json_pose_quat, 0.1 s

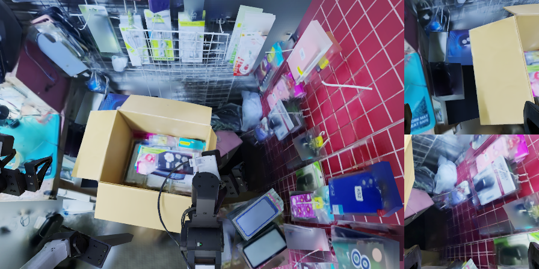R 385 -178 338, 85 -17 -49, 21 -76 62, 86. L 215 287 431, 75 11 -65, 15 -99 0, 91. Camera 205 -137 963, 37 9 -92, 34 -94 4
{"right": {"position": [0.385, -0.178, 0.338], "rotation": [0.240, 0.827, 0.253, 0.442], "gripper": 0.086}, "left": {"position": [0.215, 0.287, 0.431], "rotation": [0.033, -0.906, -0.066, -0.416], "gripper": 0.091}}

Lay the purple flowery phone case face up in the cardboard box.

{"right": {"position": [0.391, -0.215, 0.354], "rotation": [0.278, 0.805, 0.107, 0.513]}, "left": {"rotation": [0.033, -0.907, -0.065, -0.416]}}
